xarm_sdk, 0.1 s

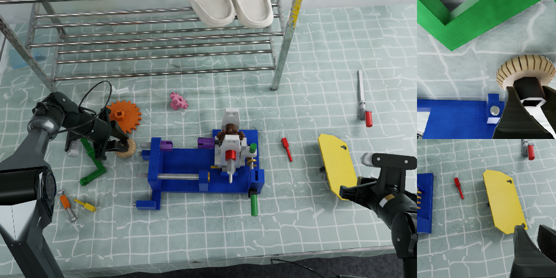R 204 -333 207, 59 -12 -79, -17 -99 3, 19. L 398 218 37, -1 -50 -87, 100 -2 0, 30. Camera -8 -1 899, 43 -1 -90, -5 -100 -1
right.set_servo_cartesian([203.7, -333.3, 206.6, 177.9, -37.3, -8.4])
right.set_gripper_position(165)
left.set_servo_cartesian([397.6, 218.3, 37.1, -179.9, 29.8, 89.0])
left.set_gripper_position(265)

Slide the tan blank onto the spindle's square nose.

right.set_servo_cartesian([203.6, -333.4, 206.6, 177.9, -37.3, -8.5])
right.set_gripper_position(163)
left.set_servo_cartesian([398.0, 218.4, 37.0, -180.1, 29.8, 89.0])
left.set_gripper_position(221)
